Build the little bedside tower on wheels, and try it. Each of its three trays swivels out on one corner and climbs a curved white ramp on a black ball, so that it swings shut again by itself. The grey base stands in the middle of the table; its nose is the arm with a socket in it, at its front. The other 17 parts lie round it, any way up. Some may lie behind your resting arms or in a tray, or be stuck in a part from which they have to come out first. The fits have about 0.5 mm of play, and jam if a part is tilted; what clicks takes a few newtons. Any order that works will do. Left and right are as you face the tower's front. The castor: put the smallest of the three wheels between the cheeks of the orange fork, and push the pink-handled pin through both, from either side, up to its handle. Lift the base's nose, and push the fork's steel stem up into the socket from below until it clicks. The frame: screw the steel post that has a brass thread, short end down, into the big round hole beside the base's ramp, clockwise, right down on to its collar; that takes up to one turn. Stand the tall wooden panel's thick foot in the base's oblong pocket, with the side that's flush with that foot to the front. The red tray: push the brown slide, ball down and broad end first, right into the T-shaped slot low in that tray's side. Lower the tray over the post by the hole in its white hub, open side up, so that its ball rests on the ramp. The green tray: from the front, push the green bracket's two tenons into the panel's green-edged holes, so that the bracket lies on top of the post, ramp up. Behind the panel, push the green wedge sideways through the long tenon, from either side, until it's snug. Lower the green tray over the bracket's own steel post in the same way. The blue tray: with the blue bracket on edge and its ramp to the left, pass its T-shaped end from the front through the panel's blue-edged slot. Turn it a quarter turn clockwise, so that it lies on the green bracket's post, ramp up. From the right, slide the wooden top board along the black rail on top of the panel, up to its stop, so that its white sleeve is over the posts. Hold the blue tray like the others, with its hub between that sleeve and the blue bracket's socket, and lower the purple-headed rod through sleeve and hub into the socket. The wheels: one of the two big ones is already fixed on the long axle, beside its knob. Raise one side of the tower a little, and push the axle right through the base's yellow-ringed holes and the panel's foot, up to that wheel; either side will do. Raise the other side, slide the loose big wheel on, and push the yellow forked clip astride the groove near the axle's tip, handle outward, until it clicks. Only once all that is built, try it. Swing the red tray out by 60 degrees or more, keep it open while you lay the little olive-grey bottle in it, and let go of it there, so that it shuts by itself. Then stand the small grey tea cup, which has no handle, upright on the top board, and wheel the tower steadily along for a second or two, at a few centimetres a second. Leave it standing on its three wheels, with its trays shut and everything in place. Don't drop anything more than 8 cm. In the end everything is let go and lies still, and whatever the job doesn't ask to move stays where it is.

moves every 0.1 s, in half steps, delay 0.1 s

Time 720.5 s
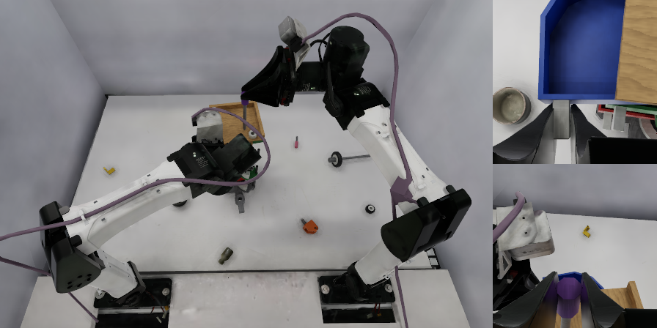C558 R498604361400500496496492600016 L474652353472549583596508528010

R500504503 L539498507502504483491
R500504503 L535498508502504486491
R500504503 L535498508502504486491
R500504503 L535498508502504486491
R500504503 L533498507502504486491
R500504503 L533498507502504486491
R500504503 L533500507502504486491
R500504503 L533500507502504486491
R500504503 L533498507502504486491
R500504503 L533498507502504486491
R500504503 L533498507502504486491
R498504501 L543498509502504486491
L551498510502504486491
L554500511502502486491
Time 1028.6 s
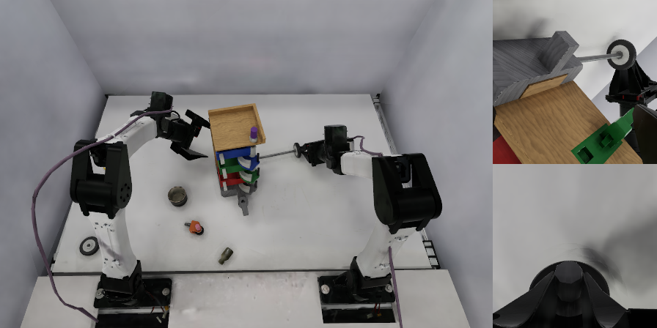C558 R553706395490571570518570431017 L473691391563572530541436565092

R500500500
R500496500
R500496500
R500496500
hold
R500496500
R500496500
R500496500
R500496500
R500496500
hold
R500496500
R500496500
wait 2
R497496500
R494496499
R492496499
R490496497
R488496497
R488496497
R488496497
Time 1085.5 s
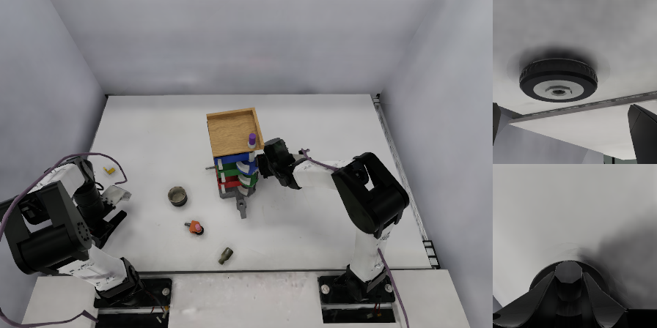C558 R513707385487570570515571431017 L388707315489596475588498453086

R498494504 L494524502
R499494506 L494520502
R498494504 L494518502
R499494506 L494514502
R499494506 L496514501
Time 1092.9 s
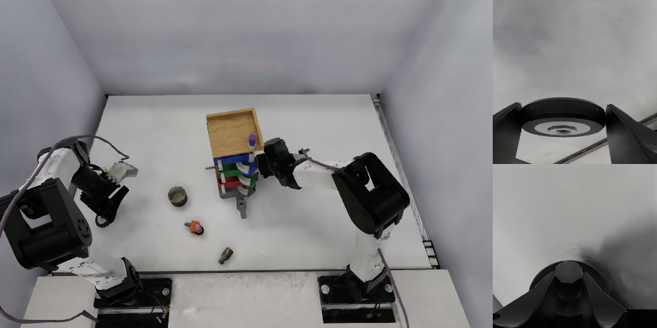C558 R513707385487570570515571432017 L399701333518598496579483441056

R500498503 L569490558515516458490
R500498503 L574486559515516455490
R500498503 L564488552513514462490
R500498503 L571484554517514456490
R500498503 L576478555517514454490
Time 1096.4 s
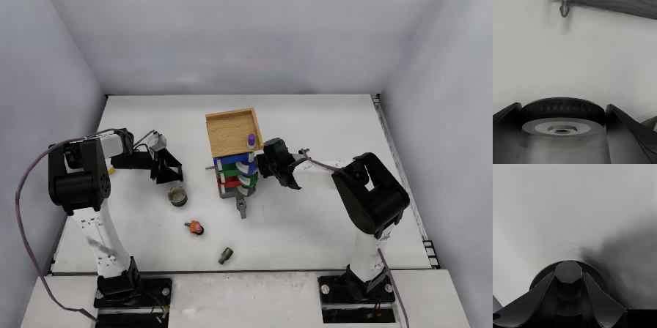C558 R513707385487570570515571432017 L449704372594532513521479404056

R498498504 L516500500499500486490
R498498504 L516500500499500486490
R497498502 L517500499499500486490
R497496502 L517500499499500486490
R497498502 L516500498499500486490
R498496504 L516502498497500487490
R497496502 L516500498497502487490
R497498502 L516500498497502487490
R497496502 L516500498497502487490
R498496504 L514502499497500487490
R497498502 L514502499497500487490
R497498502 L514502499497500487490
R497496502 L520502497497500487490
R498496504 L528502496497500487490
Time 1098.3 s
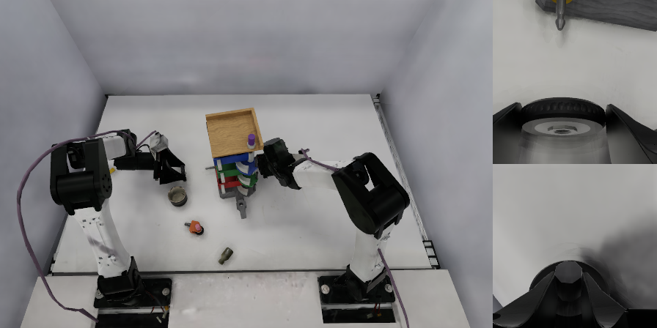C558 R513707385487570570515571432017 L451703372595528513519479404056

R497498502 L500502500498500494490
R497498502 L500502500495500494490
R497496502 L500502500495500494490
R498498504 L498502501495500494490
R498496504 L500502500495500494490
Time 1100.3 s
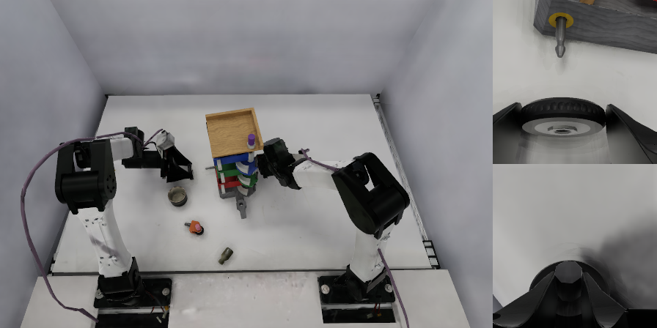C558 R513707385487570570515571432017 L457703374596525512518477404056

R497496502 L520500510
R497498502 L522500508
R497498502 L523500507
R497498502 L518500506
R498498504 L512502506
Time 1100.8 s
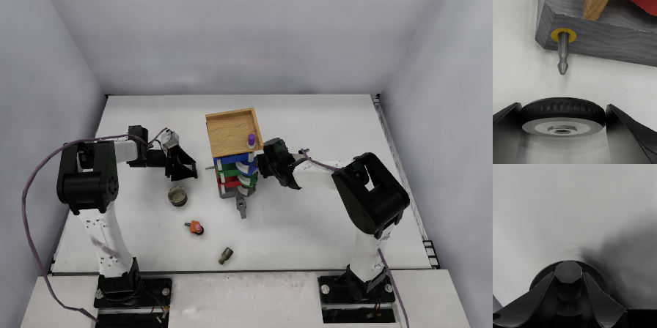C558 R513707385487570570515571432017 L461703375596524512518476405056

R497496502 L507502505
R498496504 L502502503
R497498502 L502502503
R498498504 L504502502
R497496502 L504502502
R497496502
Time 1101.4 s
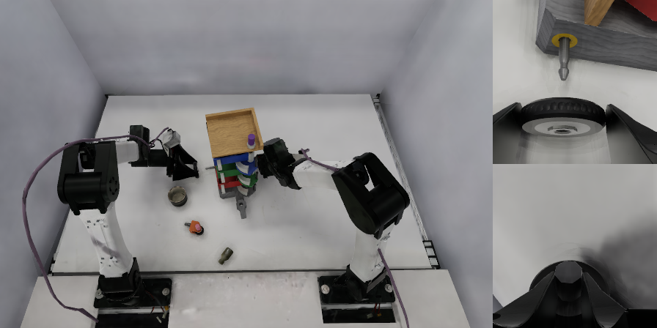C558 R513707385487570570515571432017 L461703375596524512518476405056

R497498502
R497498502
R498496504
R498496504
R498498504
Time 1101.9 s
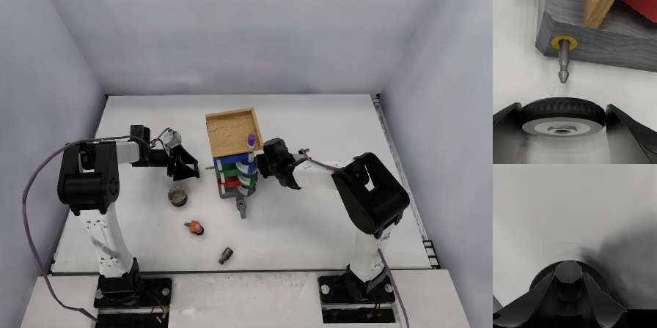C558 R513707385487570570515571432017 L462703375596524512518478404056

R497498502
R497496502
R497498502
R497498502 L501502502
R497498502 L504502502
R498496504 L510502503
R498496504 L512502503
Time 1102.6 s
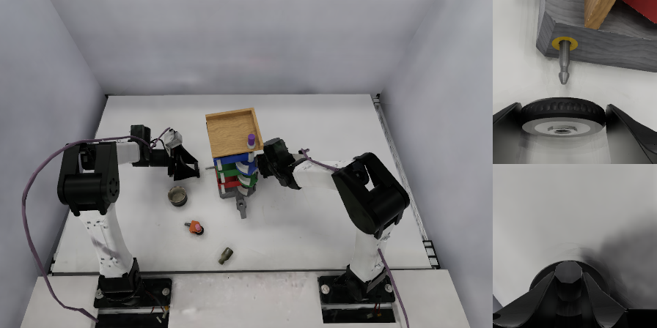C558 R513707385487570570515571432017 L462703375596525513519478404056

R498498504 L514502502
R497498502 L514502502499502498490
R497498502 L513502500
R497496502 L514502499
R497498502 L512502499
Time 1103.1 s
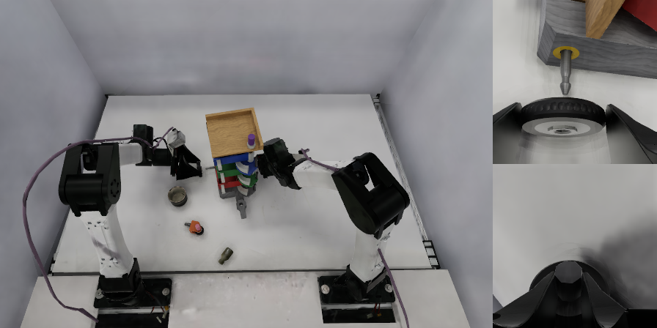C558 R513707385487570570515571432017 L464703376596526513519479404056

R497498502 L509502498
R497498502 L505502496
R498498504 L503502498
R498498504 L502502496
R498498504 L502502496
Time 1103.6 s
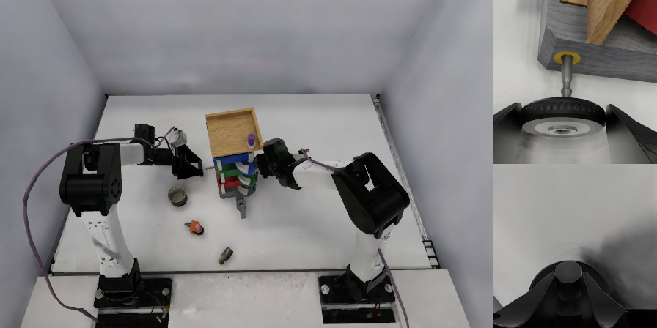C558 R513706385487570570515571432016 L465703376596526513519479404056

R497498502 L502502496
R497496502 L503502495
R497496502 L502502496
R497498502 L502502496
R497498502 L503502495
R498498504 L502502496
R498498504 L503502495
R498496504 L503502495
R497498502 L503502495
R497496502 L502502496
R497498502 L502502496
R497498502 L502502496
R497496502 L503502495
R497496502 L505504493
R498498504 L505504493
R498498504 L505504493
R498496504 L503502495
R497498502 L502502496
R497496502 L502502496
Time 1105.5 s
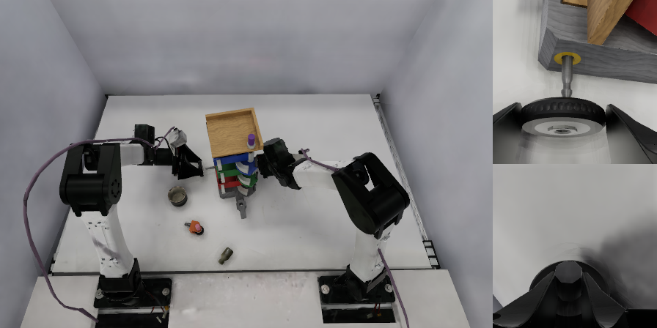C558 R513706385487570570515571432016 L465703376596526513519479404056

R497496502 L502502496
R498498504 L502502496
R498498504 L502502496
R498496504 L502502496
R497498502 L502502496
R497498502 L502502496
R497496502 L502502496
R498496504 L502502496
R497498502 L502502496
R497498502 L502502496
R497498502
R498496504
R498498504
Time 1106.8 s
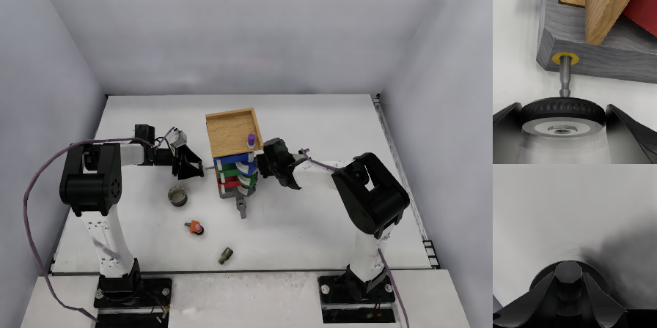C558 R513706385487570570515571432016 L466703376596525513518479404056

R497498502
R497498502
R497496502
R497496502
R497496502
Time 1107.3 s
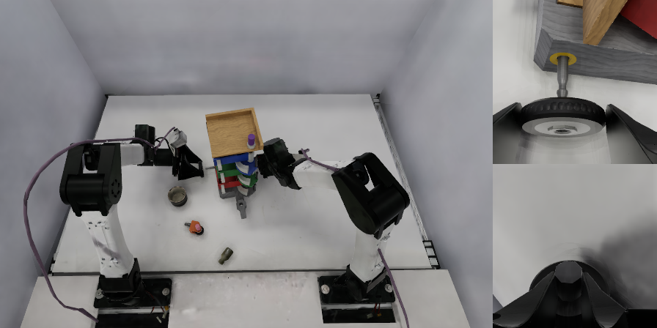C558 R513706385487570570515571432016 L466703376596525512518478404056

R497498502 L504502502
R497498502 L507502502
R497498502 L508502504
R497498502 L511502504502498499490
R497498502 L511502507
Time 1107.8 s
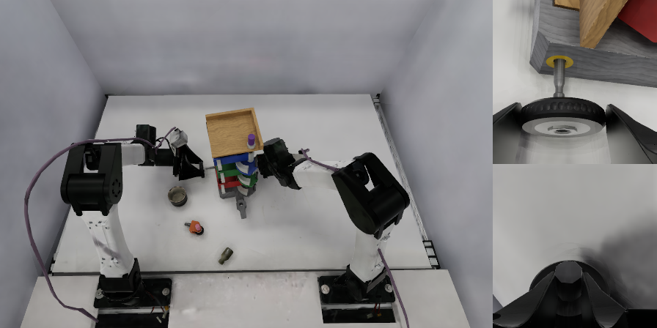C558 R513706385487570570515572432016 L467703375596525511517476404056

R498496504 L509502508
R498496504 L511502507506498501490
R498496504 L512502506508500501490
R497496502 L515502506508500501490
R497496502 L514502504506500501490
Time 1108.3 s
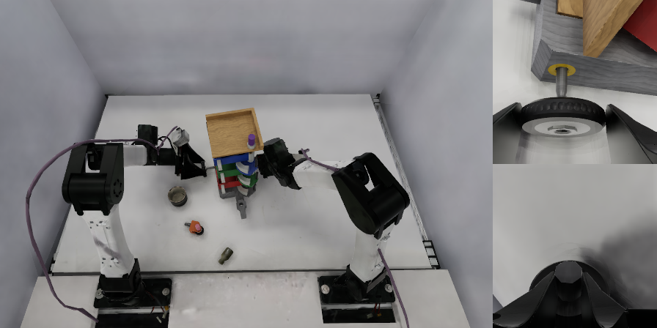C558 R513706385487570570515572432016 L468703376596524512518475405056

R497498502 L514502502
R497496502 L514502502
R497496502 L511502501
R497498502 L506502501
R500498503
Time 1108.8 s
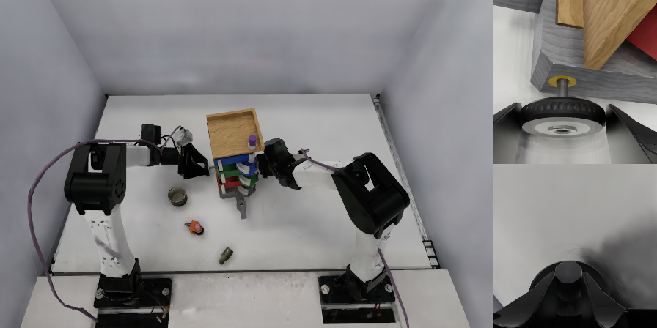C558 R513706385487570570515572432016 L470703377597524511517476404056

R500498503
R500498503
R497498502
R497498502
R497498502
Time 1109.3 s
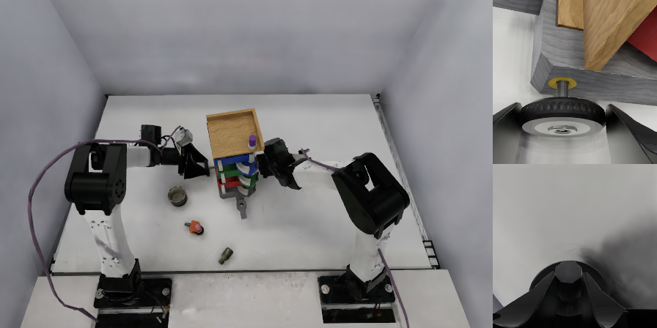C558 R513706385487570570515572432016 L471703377597523511517476404056

R497498502
R497498502
R497498502
R497498502
R498498504
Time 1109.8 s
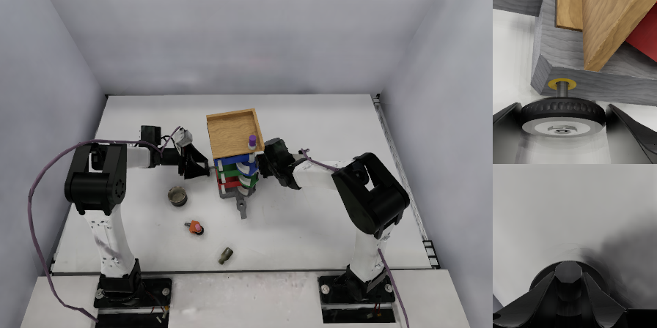C558 R513706385487570570515572432016 L471703377597522512517477404056

R498498504 L503502500501498502490
R500498503 L507500502503500500490
R497496502 L510500503
R497496502 L512500503501502502490
R497498502 L514500504
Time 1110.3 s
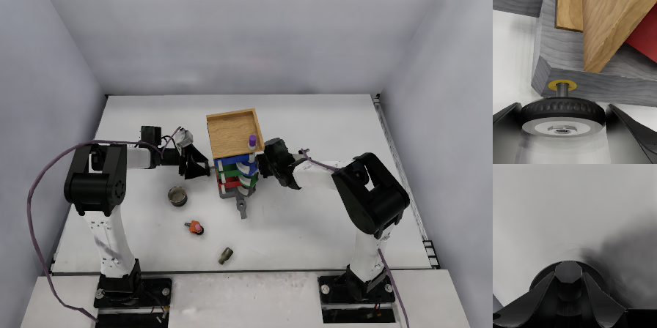C558 R513706385487570570515572432016 L471703377597523512517479404056

R497496502 L515500503500500503490
R498496504 L517500505
R500498503 L517500505498496501490
R498496504 L515500503499496498490
R497496502 L512500503
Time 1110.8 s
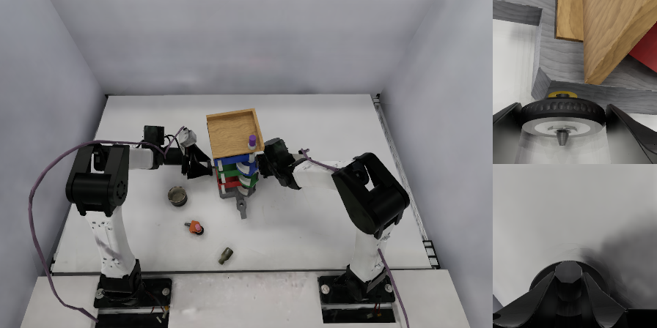C558 R513706385487570570515572432016 L473703377596524513518480404056

R497496502 L514498504499500496490
R497496502 L515498503
R497498502 L515498503499504496490
R497498502 L515498503498506497490
R497496502 L511500501498504497490
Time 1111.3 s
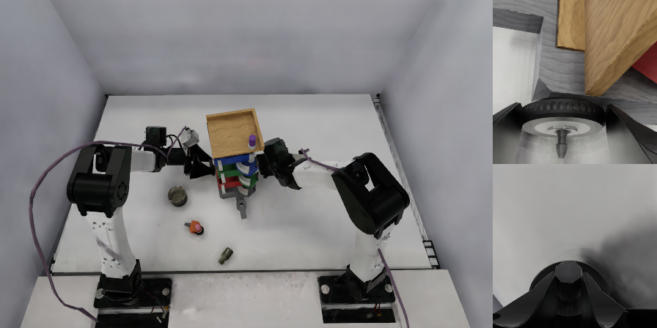C558 R513706385487570570515572432016 L475703378596524514519480404056

R498496504 L510498503
R498496504 L510498503
R498496504 L510498503
R497496502 L510500503
R497496502 L510500503
R497498502 L510498503
R497496502 L510498503
R497496502 L510498503
R497496502 L510498503
R497496502 L510498503
R497496502 L510498503
R497496502 L508498501
R497498502 L508498501
R497496502 L508498501
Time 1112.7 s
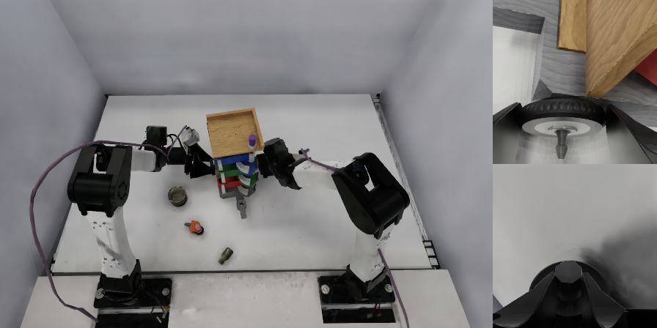C558 R513706385487570570515572432016 L475703378596524514520478404056

R497496502 L508498501
R497496502 L503500500502502499490
R497496502 L500500500500500500490
R497496502 L500500500500500500518
R496496501 L500500500500500500518
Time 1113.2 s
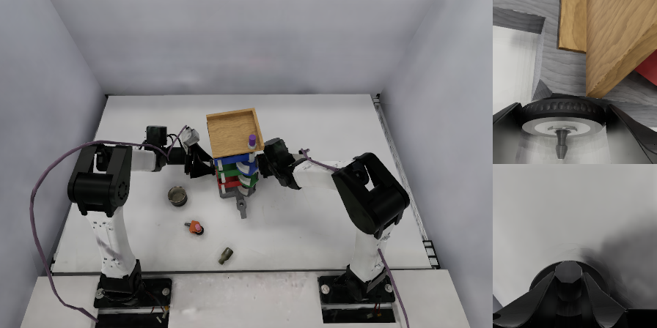C558 R513706385487570570515572432016 L475703378596524514520478405056

R496498501 L500500500500500500517
R496498501 L500496500
R496496501 L498492501
R496496501 L498492501
R496496501 L498492501
R496496501 L498492501
R496498501 L498492501
R496496501 L498492501
R496496501 L498492501
R497496502 L498492501
R496496501 L498492501
R496496501 L498492501
R497498502 L498492501
R497498502 L498492501
R496498501 L498492501
R496498501 L500492500
R496496501 L500492500
R496498501 L500494500
R497498502 L477476506506502495500
R497498502 L453458512512504493500
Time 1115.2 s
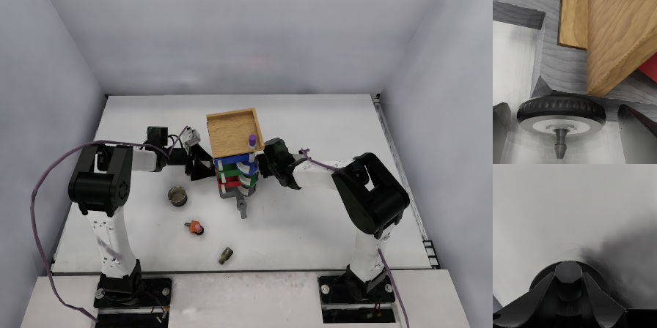C558 R513706385487570571515572432016 L475704378596525514521477405073

R496498501 L426454510512500499500
R496496501 L405454512511494507500
R497498502 L426462503509496508500
R497498502 L441468493503494520491
R496498501 L447474491499490531491
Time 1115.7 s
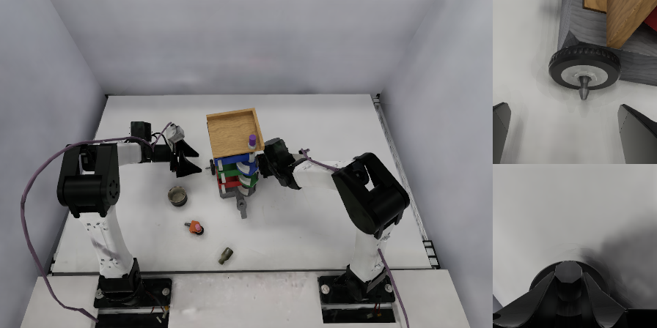C558 R513706385487570571515572432016 L463701379595526517523479405072

R496496501 L437478494496484544486
R496498501 L421478504497478554492
R496496501 L425486505497478551488
R496498501 L434496501493480546492
R497498502 L443502496492482542495
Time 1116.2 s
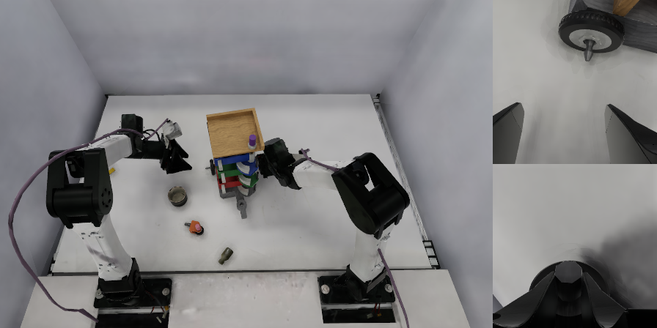C558 R513706385487570571515572432016 L456698378587543522532482407055

R497498502 L445502498493482539500
R497496502 L436498500495480545493
R496496501 L427492501495478552493
R496498501 L420490502495476558487
R496498501 L417492502493474562492
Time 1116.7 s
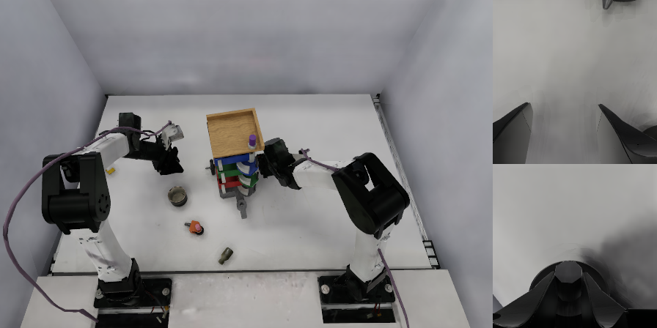C558 R513706385487570571515572432016 L447701376572565525545485412042

R497498502 L416490500491474563487
R497498502 L410488499491472563492
R497498502 L410482499493472562493
R496498501 L409478501494472563500
R496498501 L406476500494472563500
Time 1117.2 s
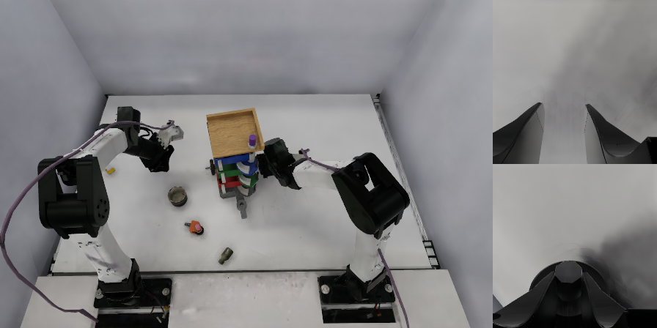C558 R513706385487570571515572432016 L435702376544585528558497419028

R497496502 L407472502494472563500
R497498502 L406472500495472565500
R496498501 L405474499495472565500
R496498501 L404478497492472565500
R496498501 L402480496492470565500
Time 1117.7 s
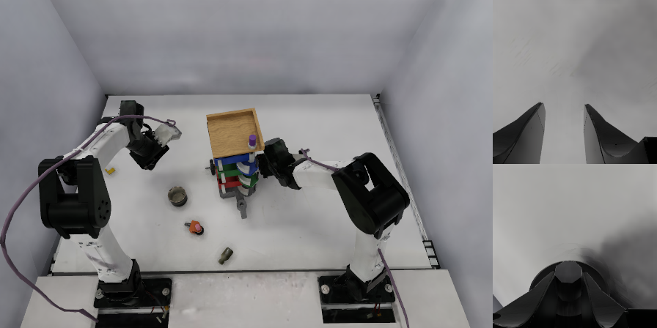C558 R513706385487570571515572432016 L422700376511595528566514426027

R496496501 L402482498492470565500
R496498501 L402486496491470566500
R497498502 L404484494491470566500
R497498502 L404478494492470567500
R497498502 L407480495494472563500
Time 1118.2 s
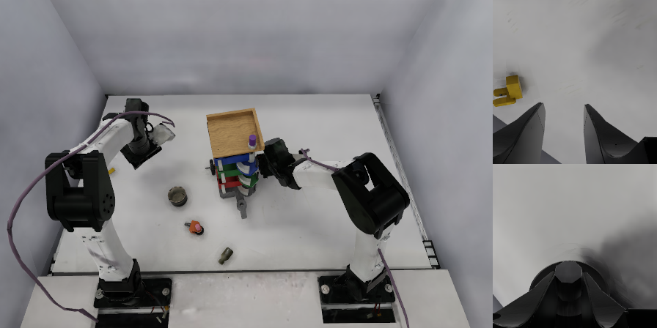C558 R513706385487570571515572432016 L409699376478595522568531434027

R496498501 L412482495495476558500
R496498501 L425484498496480549500
R497496502 L437488501499486537500
R497498502 L450490504501488530500
R497496502 L455492505503490523500
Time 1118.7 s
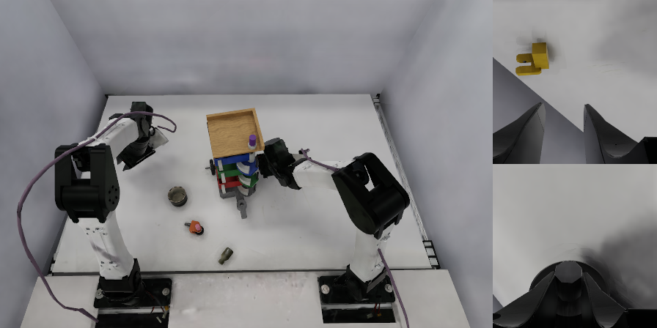C558 R513706385487570571515572432016 L400700375456589515565543437027

R496498501 L455496508503492520500
R496498501 L456500509504492518500
R497498502 L455502508504492518500
R497498502 L457504506504492518500
R497498502 L460500504501494517500
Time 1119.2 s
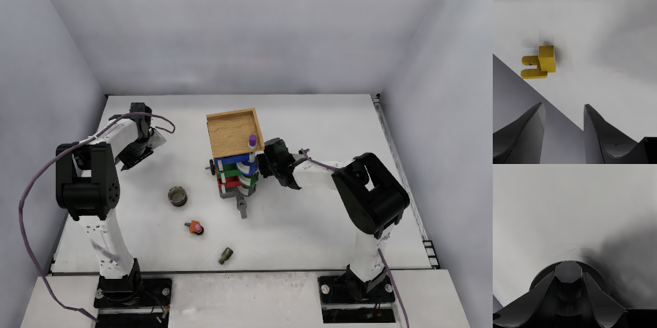C558 R513706385487570571515572432016 L398702376454587515565545439027

R496498501 L464498500501494517500
R497498502 L468496498500496516500
R496498501 L468492498500496516500
R497498502 L469492496500496516500
R496498501 L469494494498496517500
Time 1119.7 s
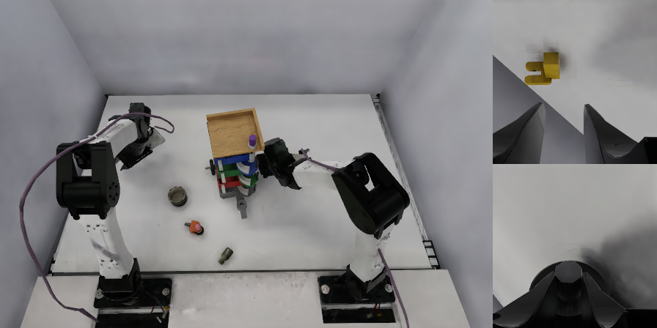C558 R513706385487570571515572432016 L397703377453587516565546439027

R496498501 L469494494498496517500
R497498502 L469494494498496517500
R497498502 L469494494498496517500
R497496502 L469494494498496517500
R496498501 L472494494498496514500
R497496502 L478496495499496511500
R496498501 L486496496498498507500
R497498502 L493498498
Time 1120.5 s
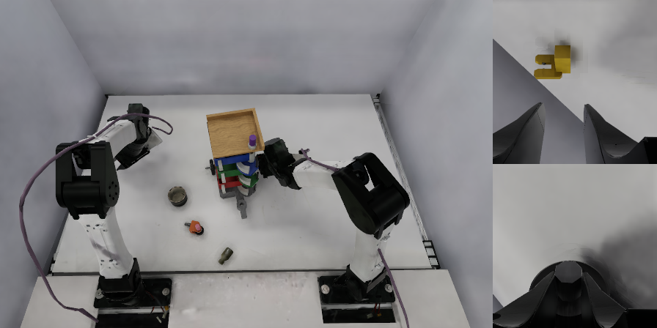C558 R513706385487570571515572432016 L394702377449584515563549440027

R497498502 L495498497
R496498501 L495498497
R497498502 L496498498
R497498502 L496498498
R496498501 L496498498
R496498501 L496498498
R497498502 L496498498
R497498502 L496498498
R496498501 L496498498
R497498502
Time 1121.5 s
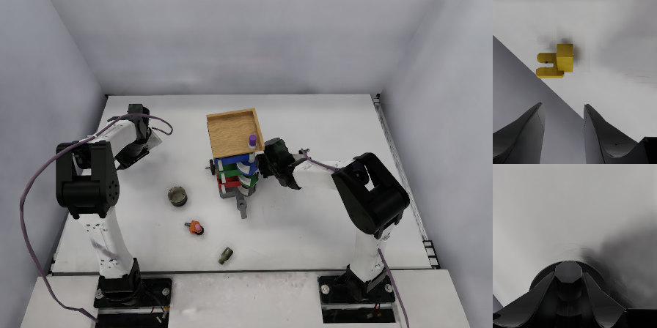C558 R513706385487570571515572432016 L393702377447584515563550440027

R497498502
R496498501
R496498501
R497498502 L492502516506498501494
R497498502 L486506531510496500494
R497498502 L483518536509496498500
R497498502 L484524541510498497500
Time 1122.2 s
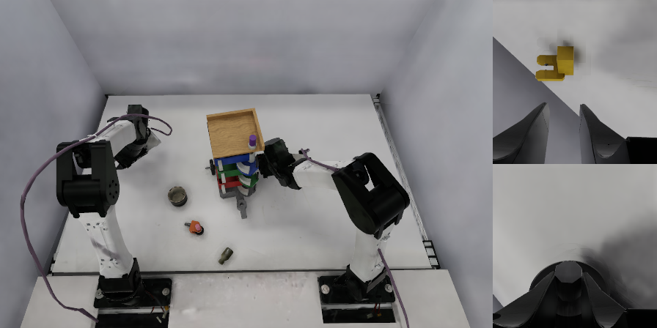C558 R513706385487570571515572432016 L392704377447584513563550440022

R496498501 L491514537512500496500
R496498501 L495512527509502495500
R497498502 L499510518508502497500
R497498502 L500514513505502496500
R496498501 L499520506
